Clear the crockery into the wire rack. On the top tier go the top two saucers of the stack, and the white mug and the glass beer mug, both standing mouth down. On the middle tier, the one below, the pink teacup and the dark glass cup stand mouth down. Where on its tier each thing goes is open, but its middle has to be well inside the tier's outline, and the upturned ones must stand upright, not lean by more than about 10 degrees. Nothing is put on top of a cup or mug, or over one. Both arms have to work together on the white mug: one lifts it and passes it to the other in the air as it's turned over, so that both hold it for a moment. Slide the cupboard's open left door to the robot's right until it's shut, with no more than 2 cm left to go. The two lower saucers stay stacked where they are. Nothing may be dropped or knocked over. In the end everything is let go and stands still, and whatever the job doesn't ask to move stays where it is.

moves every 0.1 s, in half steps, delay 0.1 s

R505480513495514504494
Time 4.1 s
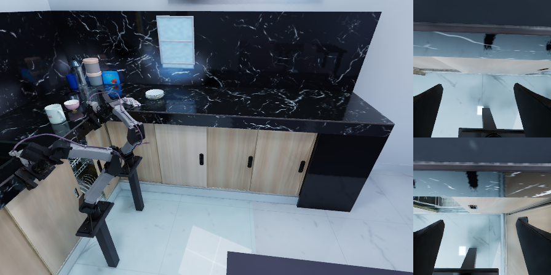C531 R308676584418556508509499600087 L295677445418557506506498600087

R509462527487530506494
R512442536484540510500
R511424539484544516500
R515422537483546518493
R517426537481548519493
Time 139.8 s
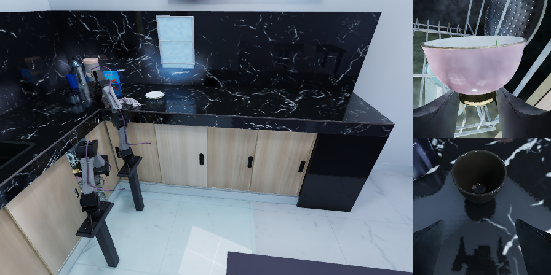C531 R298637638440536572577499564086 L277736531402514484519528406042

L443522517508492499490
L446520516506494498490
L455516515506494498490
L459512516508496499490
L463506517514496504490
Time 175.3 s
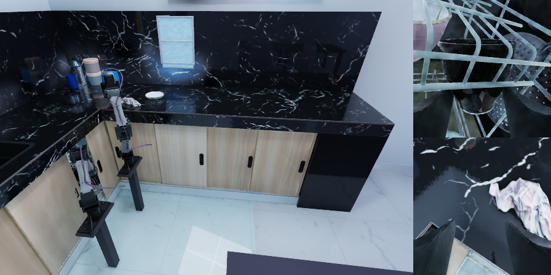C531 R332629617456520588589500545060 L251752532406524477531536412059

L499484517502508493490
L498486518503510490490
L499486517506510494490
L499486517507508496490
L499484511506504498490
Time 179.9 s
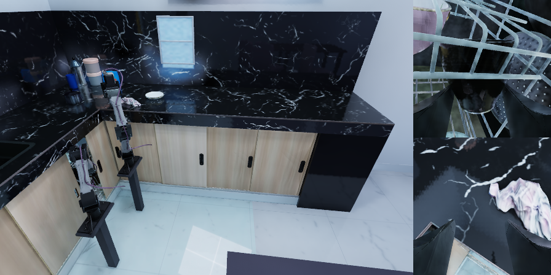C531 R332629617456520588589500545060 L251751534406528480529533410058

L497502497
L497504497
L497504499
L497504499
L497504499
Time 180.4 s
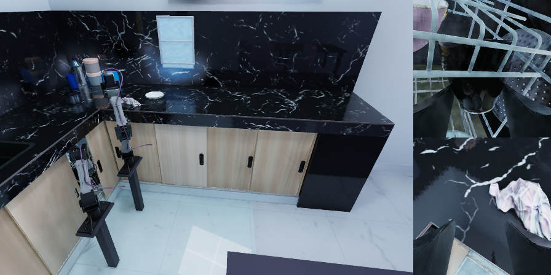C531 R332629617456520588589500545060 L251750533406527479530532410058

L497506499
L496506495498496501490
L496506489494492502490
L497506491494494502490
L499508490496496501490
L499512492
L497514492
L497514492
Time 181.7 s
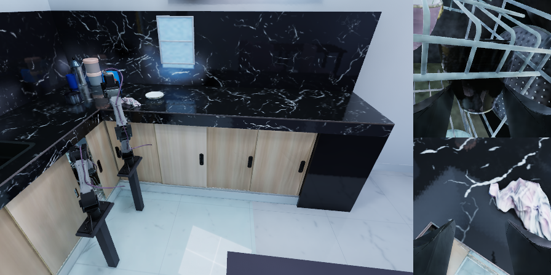C531 R332629617456520588589500545060 L251750532406525476532530410058

hold
hold
hold
L500502500499500498514
L500502500499500498510
L500500500500500500508
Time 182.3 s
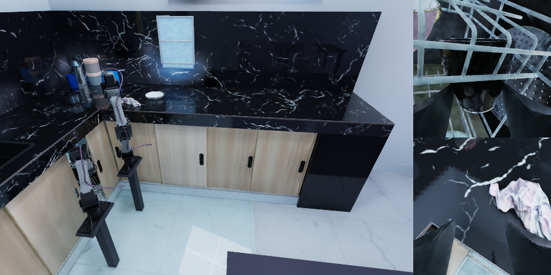C531 R332629617456520588589500545060 L251751532406525475532530410069

hold
hold
hold
hold
hold
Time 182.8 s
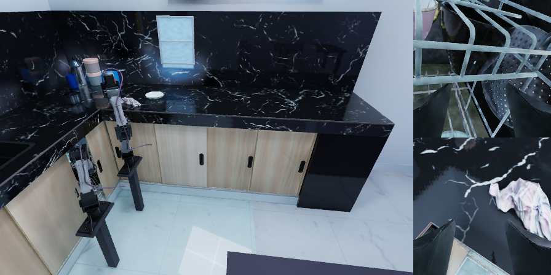C531 R332629617456520588589500545060 L251751532406525475532530410068

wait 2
L510500505502504499500
L522496509502506499500
L531494511501508497492
L542492513499510498492
L552488516500514500495
L560478522503516501500
L568466527503518501492
L578464531499518503493
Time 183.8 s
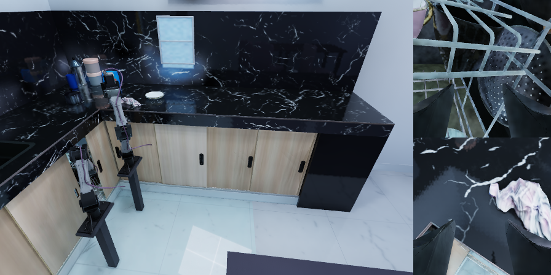C531 R332629617456520588589500545060 L253751530406526476531529409058

L591456532502520506483
L601448531503520509486
L608442527504520511483
L611438522506520513490
L592448515506516511495
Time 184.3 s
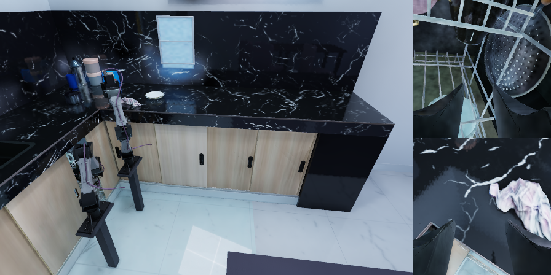C531 R332629617456520588589500545060 L266745533404522485521529407032

L589450508506516511500
L594448502506516513500
L584456503506516511500
L585456503506516511500
L587456496503516509500
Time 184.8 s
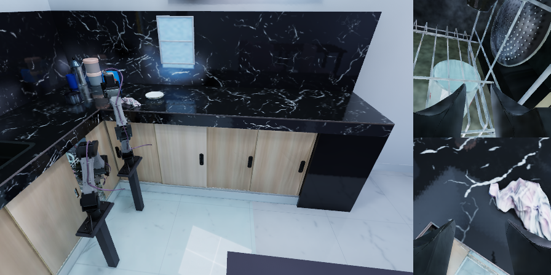C531 R332629617456520588589500545060 L279736533402516493512534407030

L594452489501518510500
L592450490504518511500
L580456488504516511500
L561470492501512508500
L554476492496512506500
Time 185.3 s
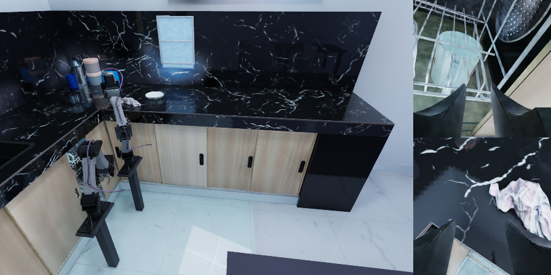C531 R332629617456520588589500545060 L290730531401511500504538408030

L554478492493512504500
L554476492494512506500
L552478493497512505500
L548482492497512505500
L546482493497512503500
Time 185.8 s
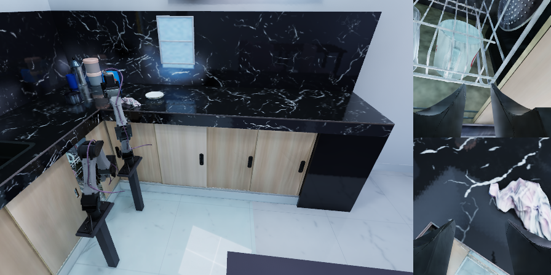C531 R332629617456520588589500545060 L295727530400508502501536407030

L544482493497512503500
L544482493497512505500
L542486494499512504500
L537490498495510504500
L534492499492510503500
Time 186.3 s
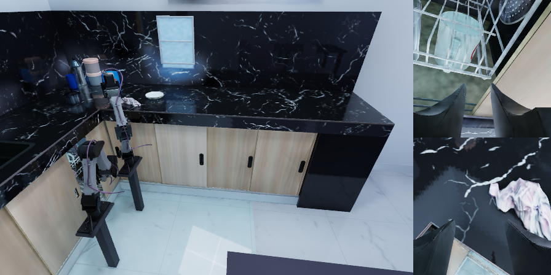C531 R332629617456520588589500545060 L297725528400507504499537407030

L532490500494510502500
L532492502496510501500
L532492500496510501500
L523494500498508501500
L512496498
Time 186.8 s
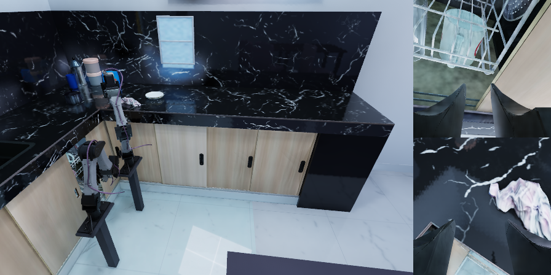C531 R332629617456520588589500545060 L300724529400506507496535406030

L506500498
hold
hold
hold
hold
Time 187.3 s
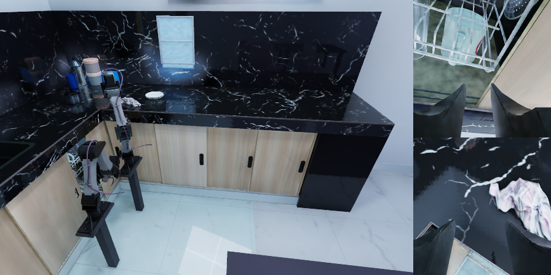C531 R332629617456520588589500545060 L301724528400506508495534406030

L490512484515502493495
L480522471529502486495
L474534462541504478487
L471540463550504473490
L471546465554504471494
L474550467555502469500
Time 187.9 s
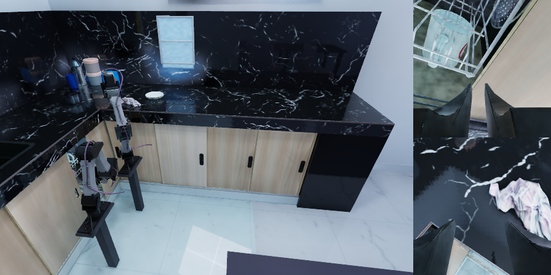C531 R332629617456520588589500545060 L299728521401512510497549413015

L479552469552502467493
L482552472554502467493
L485552475554500465500
L488552479554498465500
L490550482554496465493
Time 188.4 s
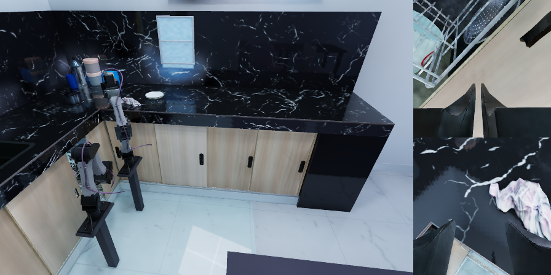C531 R332629617456520588589500545060 L296735513405526515508572431006

L492552482553496463493
L494550483551494464500
L497548486551494464500
L499546490552492466500
L499546490549490464500
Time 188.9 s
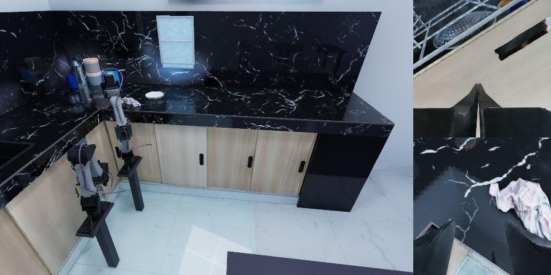C531 R332629617456520588589500545060 L294742508410538521526586456000

L498542494552490466500
L499536498552488466500
L501530504538492474500
L502526506538492474500
L503528501538490474500
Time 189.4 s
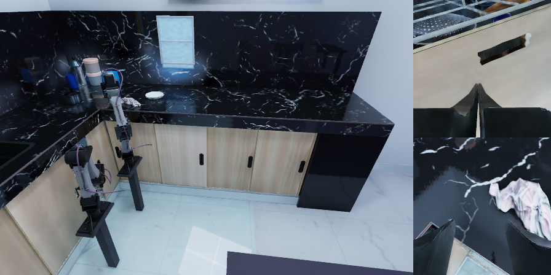C531 R332629617456520588589500545060 L294747505415546526543589483000

L501522502531492479500
L500520506535492478500
L500520506540490476500
L500518506547486471500
L501518510549486471500
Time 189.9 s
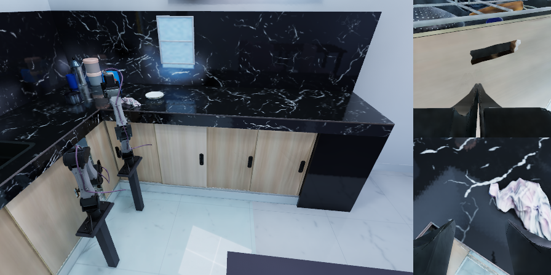C531 R332629617456520588589500545060 L294750503419551529555583507000

L502518512549486471500
L502518512549486471500
L503514514551486470500
L501510516551486470500
L503510516537490477500
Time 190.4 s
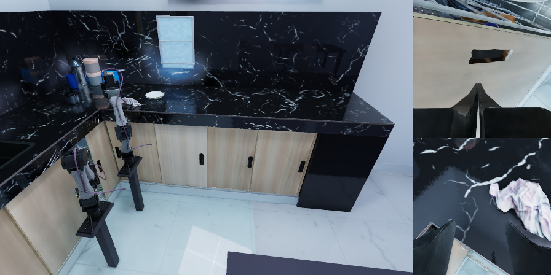C531 R332629617456520588589500545060 L293751503423553535563570534000

L506510517525496485500
L505510513514500491500
L503508509508502493500
L502510506504502494500
L502508506503502495500
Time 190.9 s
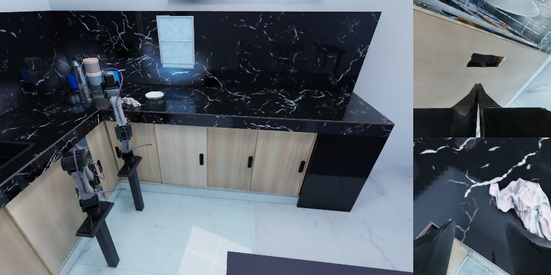C531 R332629617456520588589500545060 L293751505424553538565561544000

L501508504
L501508502
L500506500
hold
hold
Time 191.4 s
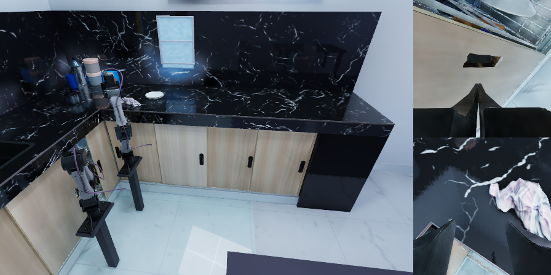C531 R332629617456520588589500545060 L293752505426554539567560544000

hold
L487510506500496500500
L477520512500492500500
L470528519500490500500
L463522529503488501500
L463510527505492503500
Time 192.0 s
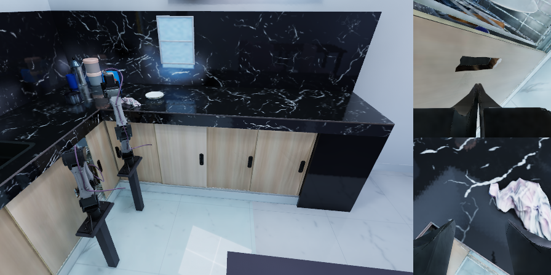C531 R332629617456520588589500545060 L290758506425556535566559546000

L465502520503494503500
L468496517
L469496521
L475492532504502505500
L477484544504502507500
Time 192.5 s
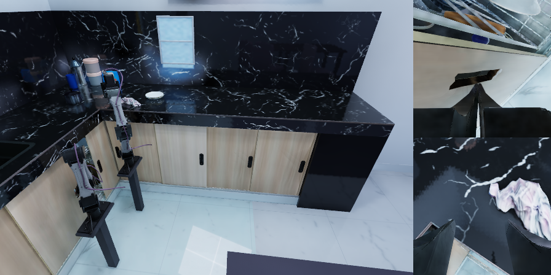C531 R332629617456520588589500545060 L287761507425558534566558548000

L478478554504502511500
L481474561505502513500
L488480565502502512500
L492478589506506511500
L494474614510510511500
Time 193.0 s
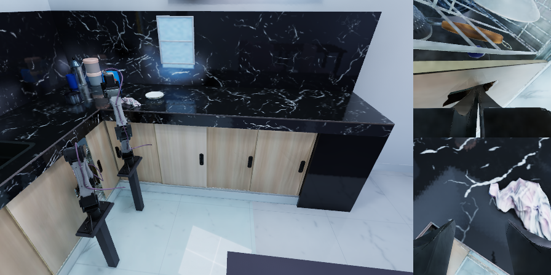C531 R332629617456520588589500545060 L286762512424557532565560546000

L496470630515512512500
L494470608516510509500
L494468606516508509500
L496472607515508508500
L494472589513504508500
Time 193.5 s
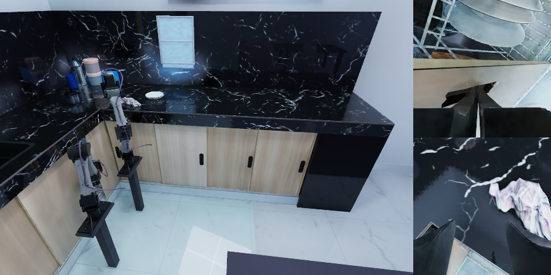C531 R332629617456520588589500545060 L287763528425554538566562542000

L495472597513506508500
L497472604513506508500
L494472589513504508500
L494470593513506508500
L497472590511506509500
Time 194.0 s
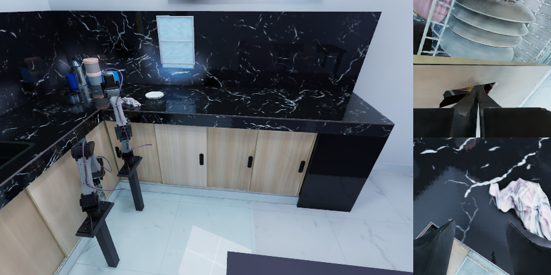C531 R332629617456520588589500545060 L289763540426552543567562540000

L494472582511504509500
L495472578511504507500
L494472570509504508500
L494472563509504508500
L493472559509502508500
